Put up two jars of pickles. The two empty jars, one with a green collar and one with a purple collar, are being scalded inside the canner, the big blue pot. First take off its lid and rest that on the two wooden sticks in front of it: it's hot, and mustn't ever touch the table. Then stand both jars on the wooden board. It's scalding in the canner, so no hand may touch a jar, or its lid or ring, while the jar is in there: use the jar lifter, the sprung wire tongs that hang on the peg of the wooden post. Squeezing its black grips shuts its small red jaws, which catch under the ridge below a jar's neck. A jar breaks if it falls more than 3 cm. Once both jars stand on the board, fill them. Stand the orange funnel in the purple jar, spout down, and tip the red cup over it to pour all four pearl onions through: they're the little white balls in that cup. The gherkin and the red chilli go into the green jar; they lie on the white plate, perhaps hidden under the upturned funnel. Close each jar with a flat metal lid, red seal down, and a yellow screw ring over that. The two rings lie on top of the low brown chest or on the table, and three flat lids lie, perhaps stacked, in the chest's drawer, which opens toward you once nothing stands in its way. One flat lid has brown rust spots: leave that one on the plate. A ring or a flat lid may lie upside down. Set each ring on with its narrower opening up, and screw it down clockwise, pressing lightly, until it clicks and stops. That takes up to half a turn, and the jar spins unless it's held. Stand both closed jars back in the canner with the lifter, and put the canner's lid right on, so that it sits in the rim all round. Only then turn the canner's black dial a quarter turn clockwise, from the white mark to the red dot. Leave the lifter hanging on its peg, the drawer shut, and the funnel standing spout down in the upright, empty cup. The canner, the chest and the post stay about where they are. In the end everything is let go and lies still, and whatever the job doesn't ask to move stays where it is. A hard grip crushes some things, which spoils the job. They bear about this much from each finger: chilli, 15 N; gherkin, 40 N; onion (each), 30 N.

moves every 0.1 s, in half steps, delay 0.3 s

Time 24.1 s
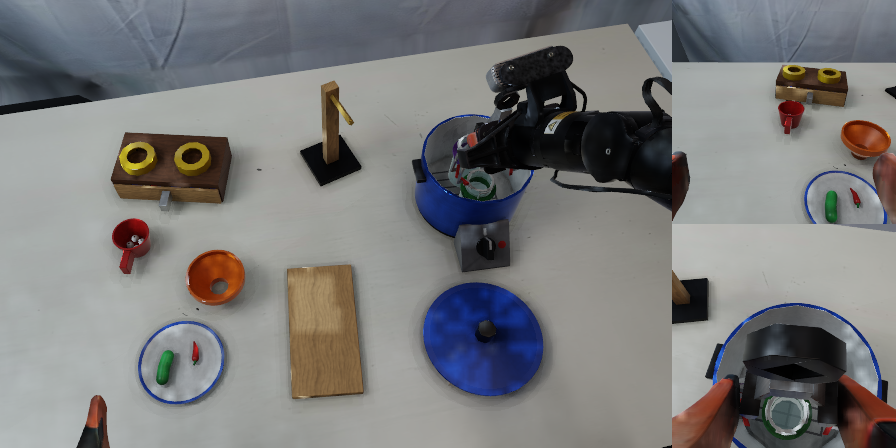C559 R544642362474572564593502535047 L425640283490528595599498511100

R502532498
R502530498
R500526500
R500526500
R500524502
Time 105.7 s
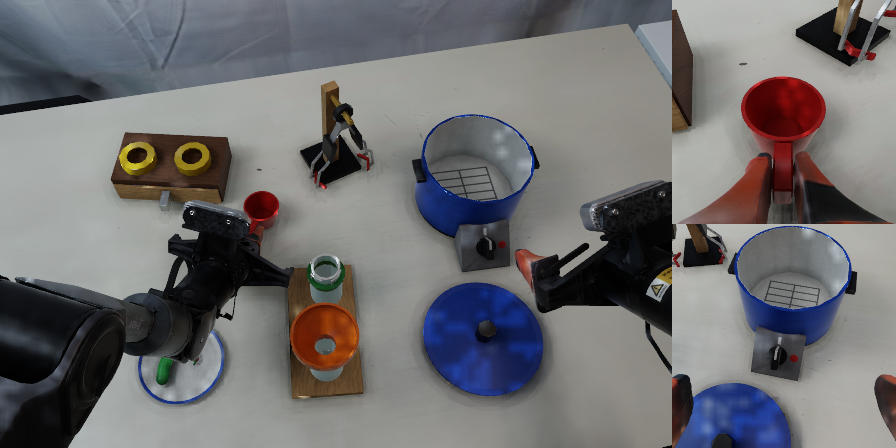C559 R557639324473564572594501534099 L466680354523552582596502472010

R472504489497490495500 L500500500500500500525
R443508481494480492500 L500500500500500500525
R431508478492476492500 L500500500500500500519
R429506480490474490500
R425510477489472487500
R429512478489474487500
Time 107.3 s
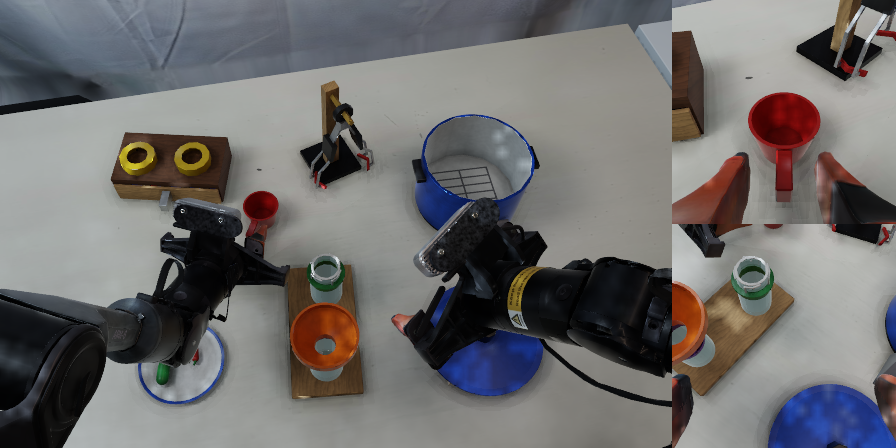C559 R521644313457578544569498572099 L464673352523551583596501473034

R425514471489470487500 L465462420489494504500
R425514471489470487500 L463464420489494504500
R434526475491476488500 L461464419489494504500
R443538479492480490500 L461464419489496504500
R451548483492482490500 L461466417489496504500
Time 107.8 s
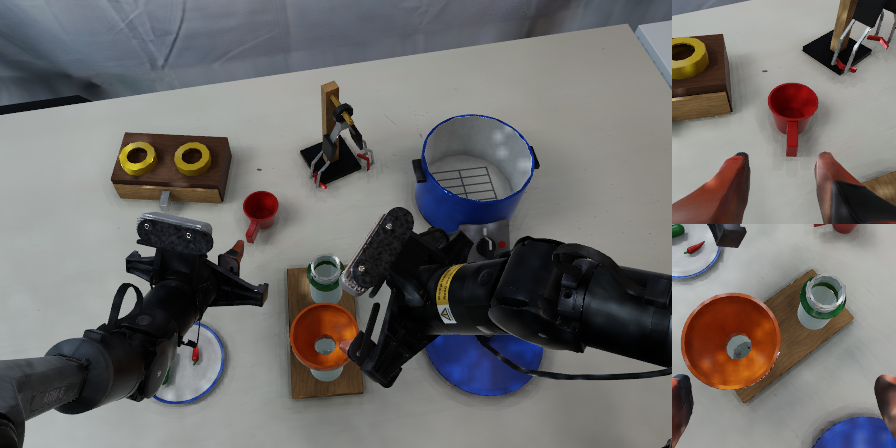C559 R506645309455584530554499584099 L458663339520554582597500476034

R467534491495488493500 L463466418487496505500
R477516495498492498500 L464468416487496505500
R488502497 L464468416487496505500
R490498498 L462470415487494505500
R492500498 L462472415487494505500
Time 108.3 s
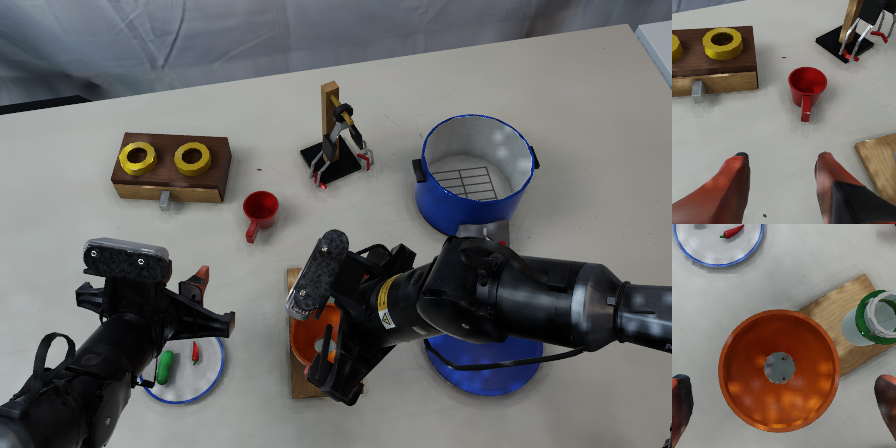C559 R497652306457588520544500590099 L451653324516557581598500481034

R492498498 L465476420487496505500
R494500499 L475488439489498504500
R496500499 L479492448489498504500
L482494453491500504500
L483492455491500504500
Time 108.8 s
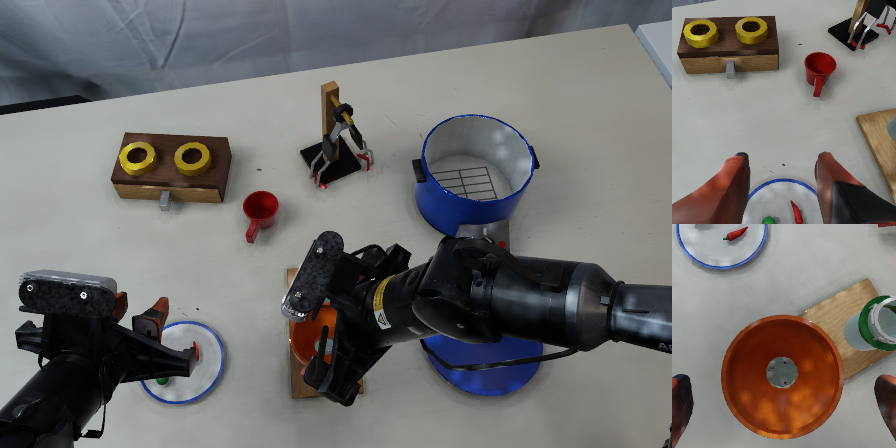C559 R496652306457588520543500591099 L444643310512561579599500485034

L486492460493500505500
L489494467493500503500
L489492475
L490492479
L492490480
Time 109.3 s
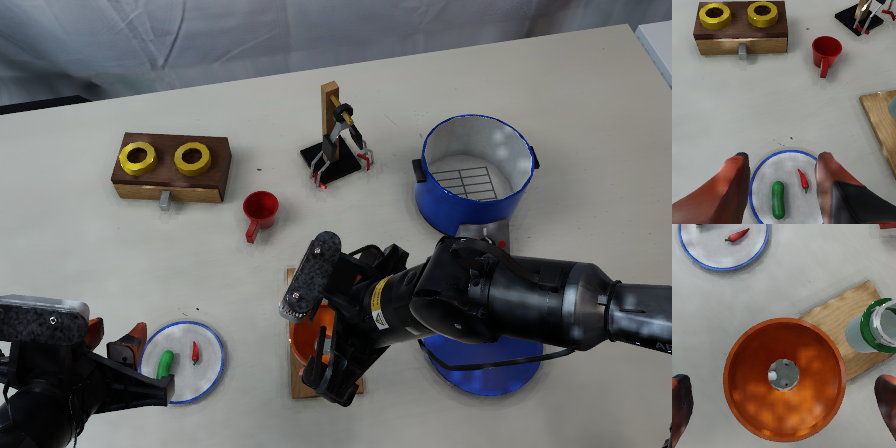C559 R495652306457588520542500591099 L440641303510564576599500487034

L495492478497502503500
L495492478
L495496485
L496498489
L499498494
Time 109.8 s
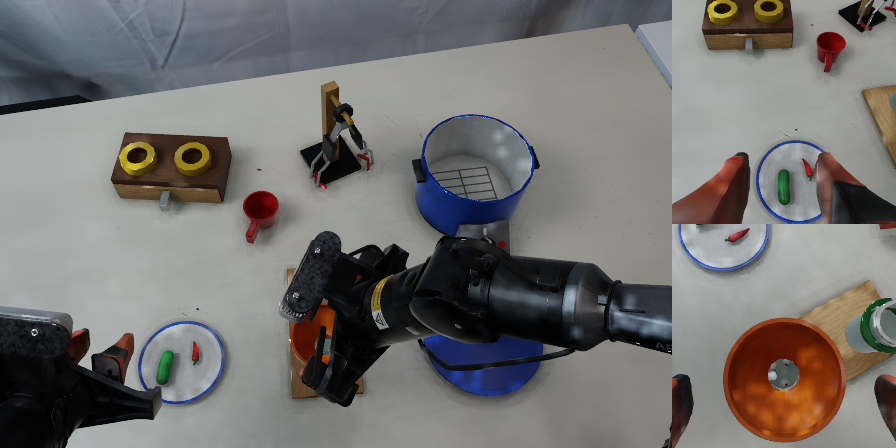C559 R495652306457588520542500591099 L439639299509565576599500488034

L501498494
L501498494
L501500494
L499500494
hold
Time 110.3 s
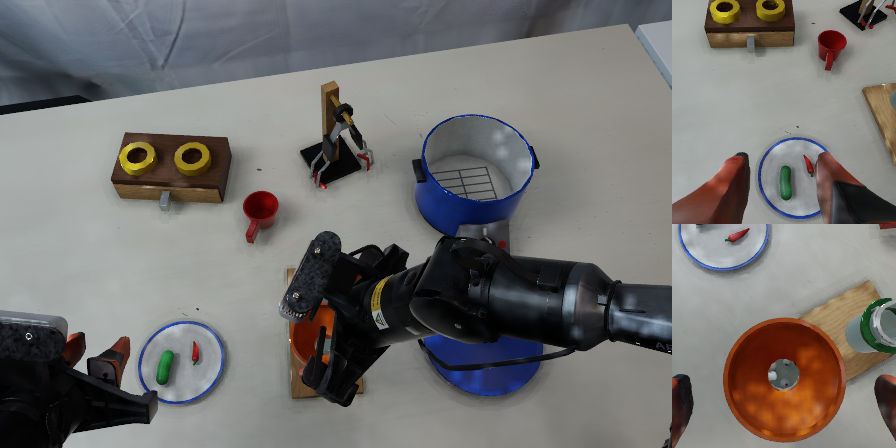C559 R495652306457588520542500591099 L438639298509565575599500488034

hold
hold
hold
hold
R496510499
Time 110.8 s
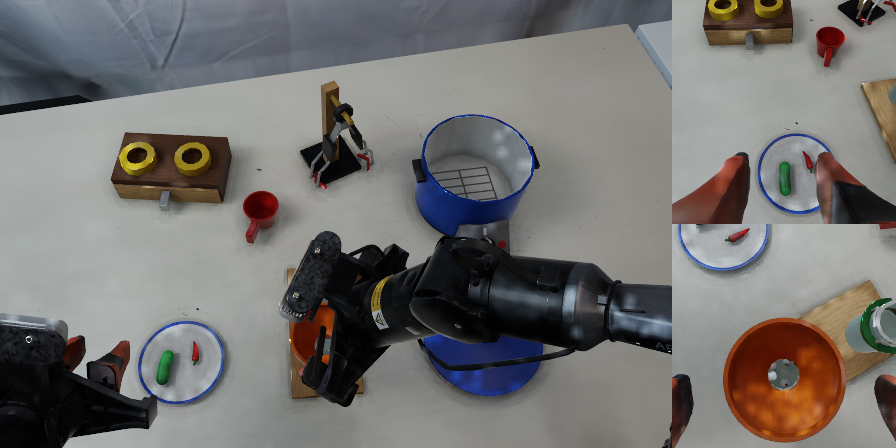C559 R495652306457588520542500591099 L438639298509566575599501487034

R494518499
R492522498
R492522498
R496522499
R500524500
R502524500
R502522500
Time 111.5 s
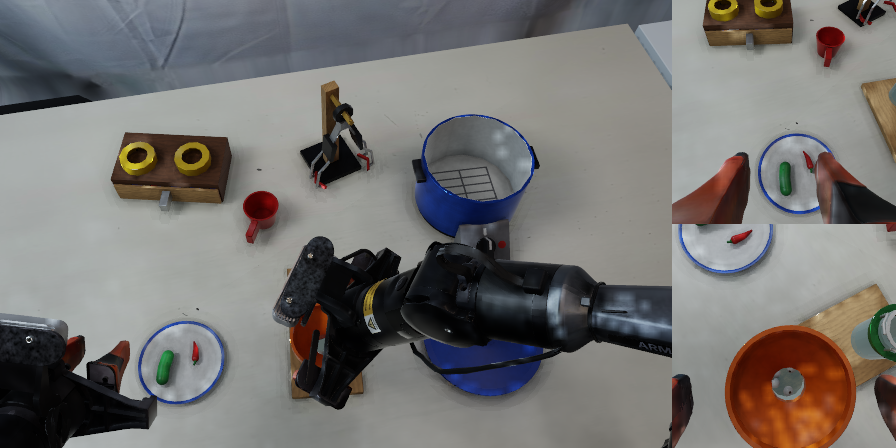C559 R493655306456588520542500591099 L438639298509566575599501487034

R502518498
R504512499
R504508499
R507508497
R506508499
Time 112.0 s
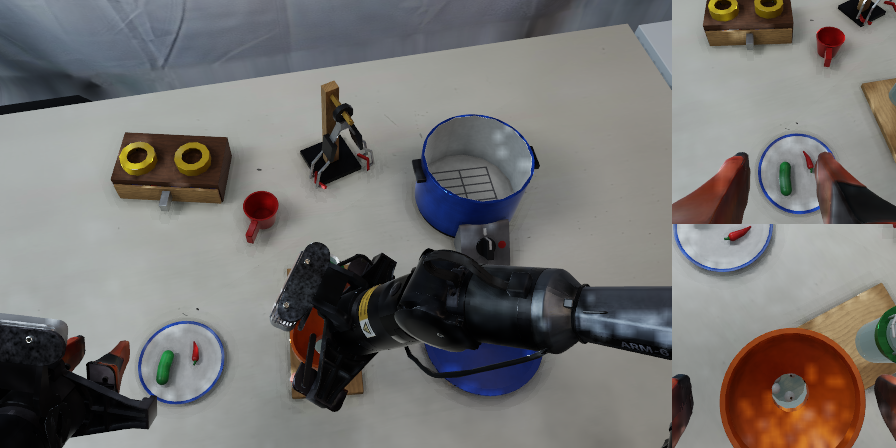C559 R493658306456588520542500591099 L438639298509566575599501487034

R506506499
R504504499
R502502498
hold
hold
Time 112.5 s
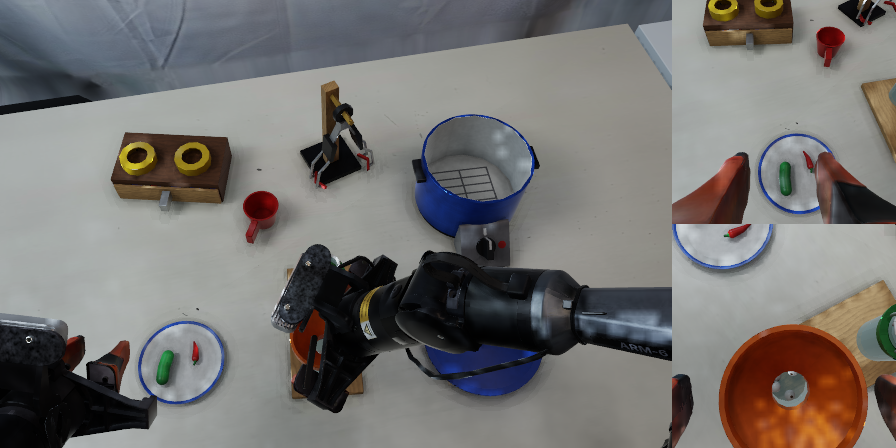C559 R493658306457588520542500591099 L438639298509566575599501487034

hold
R500500500500500500463
R500500500500500500463
R500500500500500500477
R500500500500500500487
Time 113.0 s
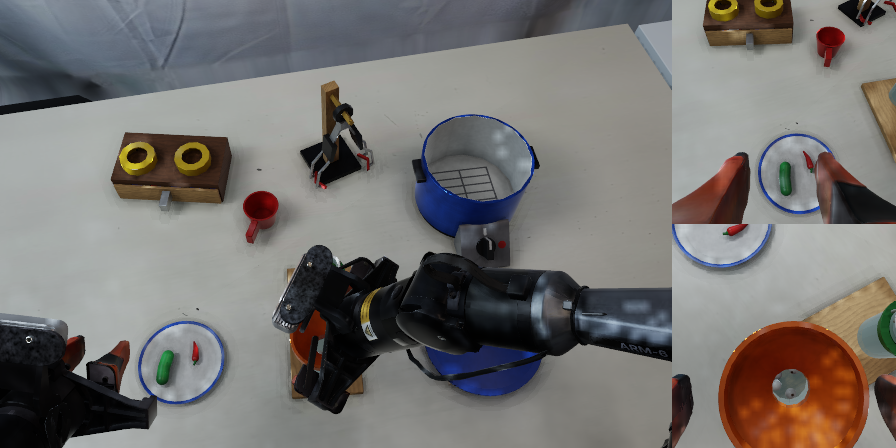C559 R493659306457588520543501591092 L438639298509566575599501487034

R500500500500500500487
R500500500500500500487
hold
hold
hold
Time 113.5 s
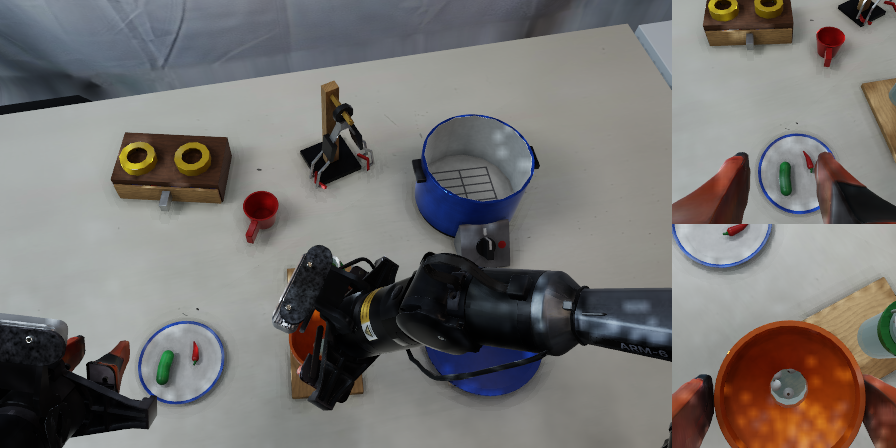C559 R493659306457588520542501591076 L438639298509566575599501487034

hold
hold
hold
hold
hold
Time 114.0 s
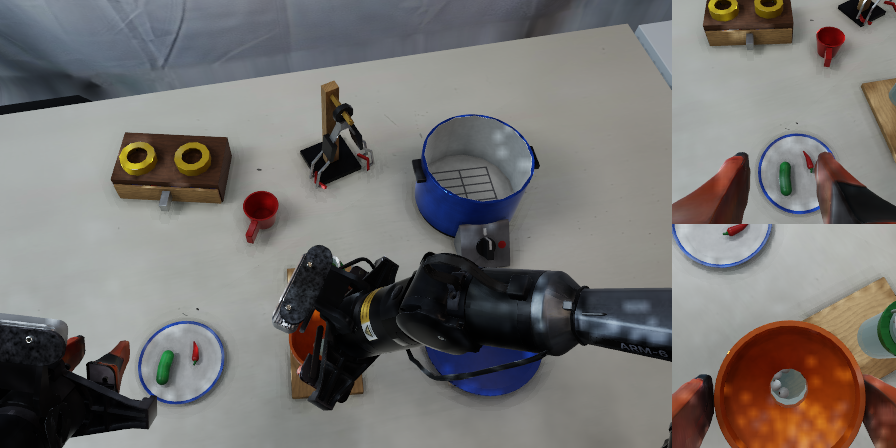C559 R493659306457588520542501591076 L438639298509566575599501487034

R500486500
R500470500
R493448523500502500490
R484426545500506502490
R472438570501510504490
R470462579500512502490
R470488579498512500490
R470502579496512499490
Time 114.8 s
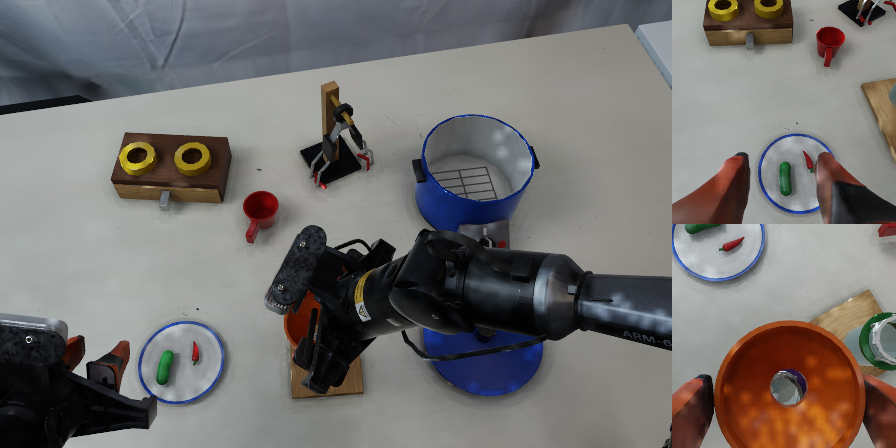C559 R491652310457588521544500590076 L438639298509566575599501487034

R469506581496512501490
R468508579496512501490
R468510579498512502490
R468512579498512502490
R470512579498512502490
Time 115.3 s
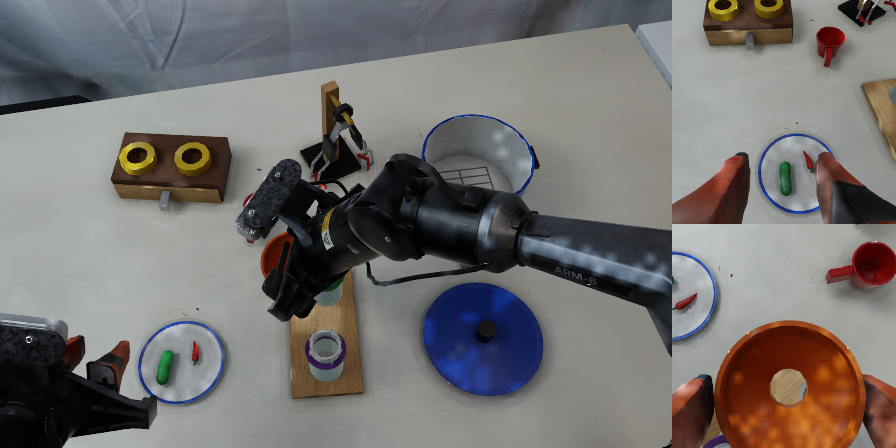C559 R484651328459588525552501585076 L438639298509566575599501487034

R470512579498514502490
R470514579498514502490
R470514577498512502490
R472522578498512502490
R475528574498512502490
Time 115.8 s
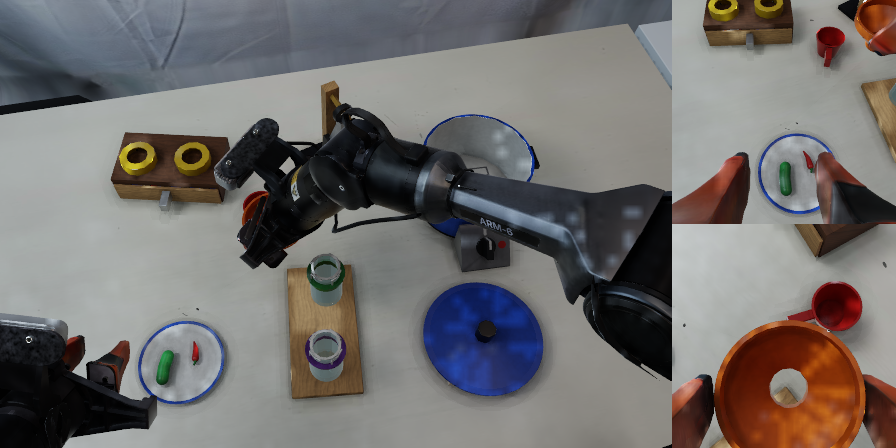C559 R477655342460588527558501582076 L438639298509566575599501487034

R479530567498512502490
R487522548498508502490
R493522531498506500490
R497522522
R498524516
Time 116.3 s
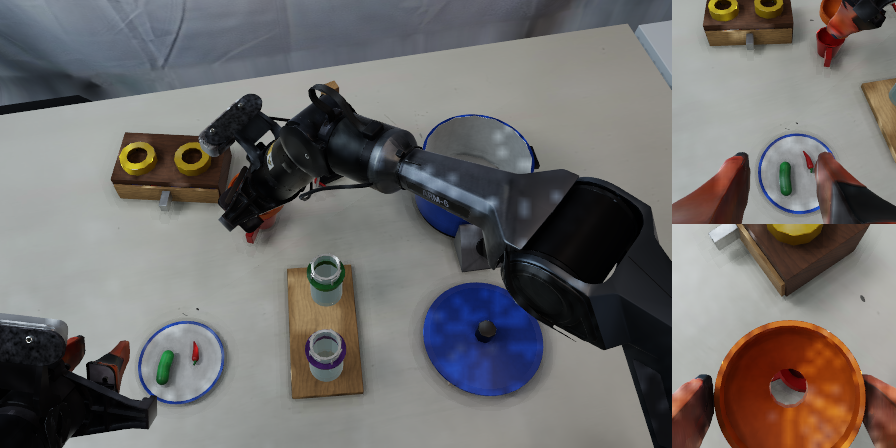C559 R471662356461587529564502577076 L438639298509566575599501487034

R498520516
R496512518
R498508516
R501514515
R504520511
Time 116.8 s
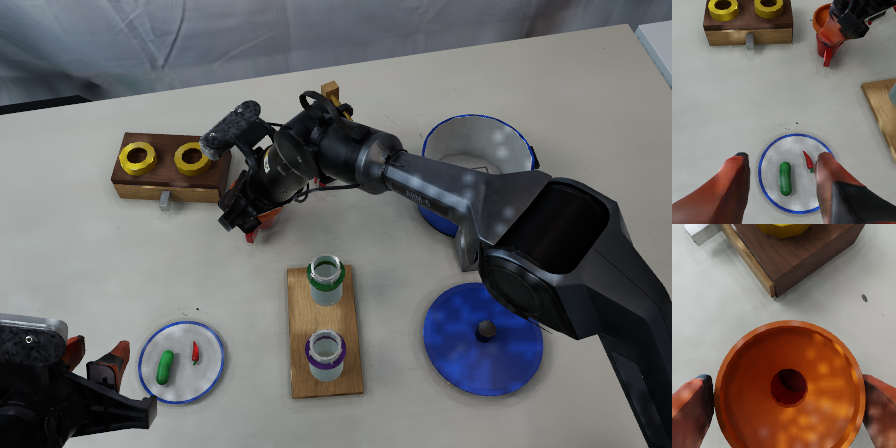C559 R470668358463588529565503576076 L438639298509566575599501487034

R502520509
R500512508
R503508507
R503506505
R505506503
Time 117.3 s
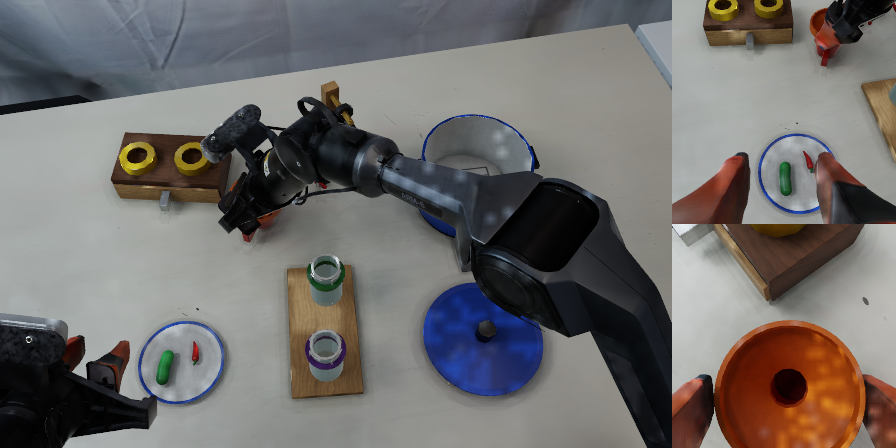C559 R469671360462588529565503576076 L438639298509566575599501487034

R505506503
R505508503
R505506503
R505506503
R504506501
R504506501
R502506498
R502506498
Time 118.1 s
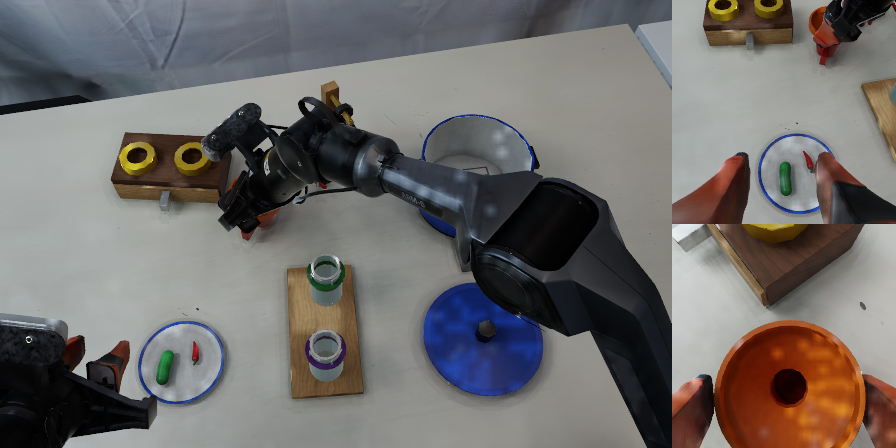C559 R469671360462587530565503576076 L438639298509566575599501487034

R502504498
R502504498
R502504498
R502504498
R502504498
R502504498
R502504498
R502504498
R502504498500502500525 L503520507484498500492
R500502498500502500525 L503536513469498503492
R498500500500502500517 L504550517458496503500
R488480506 L505562515452496504500
R488470508505500505500 L505564515450496503500
R488474506505500505500 L505562513450496503500
R498450498 L506558512452498504500
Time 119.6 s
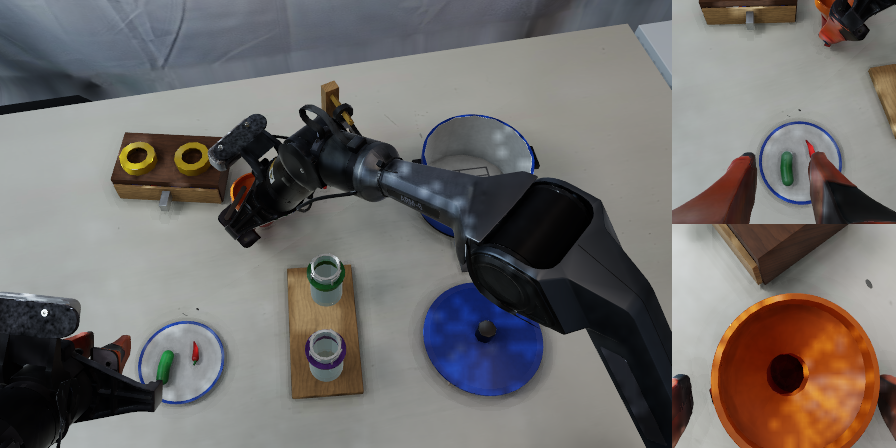C559 R471676359464589528566503575099 L438643300507575565599501488027

R510426490 L506556510456498504500
R515424487 L505546505465498502500
R540444476502504502500 L505542503467498503500
R564468469504510501500 L505540503467498503500
R579478467504514501500 L505542503465496502500
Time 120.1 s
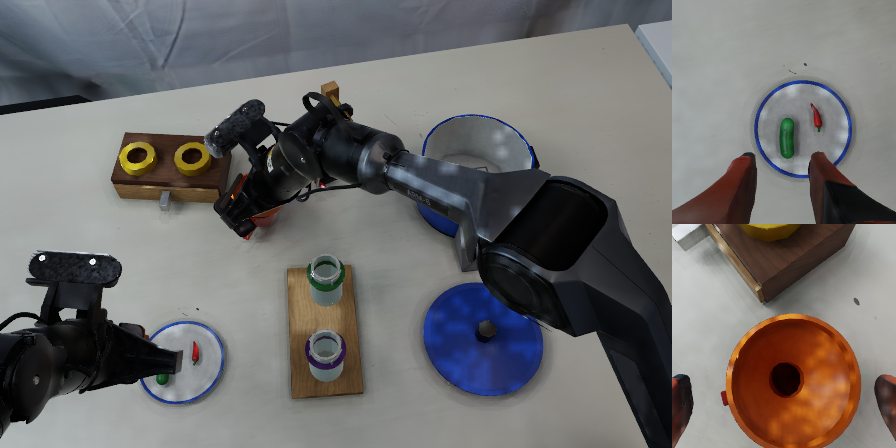C559 R471667360462587530566503575099 L439654304504592539600500490027

R557482482505510503500 L504532501473498502500
R555480484507510506500 L504532499475498503500
R564482480509512506500 L504534501473498502500
R578482473509514506500 L504540501469498503500
R559486483509510506500 L502532498473498502500
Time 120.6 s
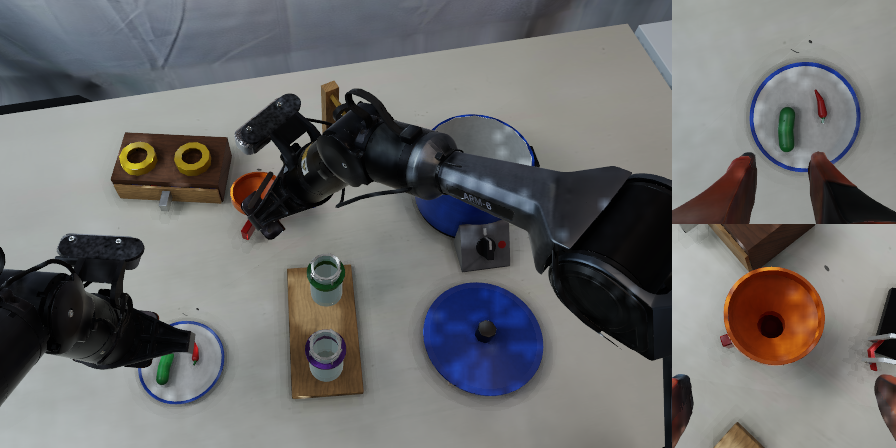C559 R482660354463586534570502571099 L439660306502598521600500491027

R557484482509510506500 L503532497473498502500
R564482480509512506500 L502536498470498504500
R576480472509514506500 L504540501467496503500
R560486481507510506500 L503532497473496502500
R560486479507510506500 L503540495477498503500
